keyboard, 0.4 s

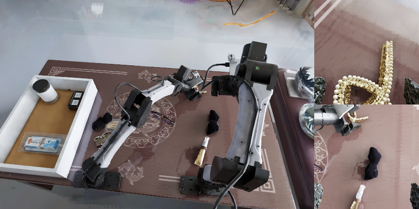R 255 545 427, 4 87 49, 100 0 -7, 94. L 217 841 652, 70 66 27, 37 -1 -93, 84. Camera 858, -1 83 55, 100 1 0

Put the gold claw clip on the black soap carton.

L> r1 w1 x14
